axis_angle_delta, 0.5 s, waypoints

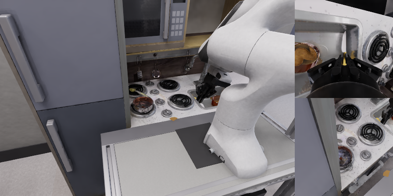R 355 -123 48, 3 36 -93, 3 93 36, 7. Camera -308 359 588, 79 -22 -57, -27 -96 0

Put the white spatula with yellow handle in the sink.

position: -0.3 -0.8 0.7; rotation: -0.39 -0.45 0.80 0.9; gripper: 0.0
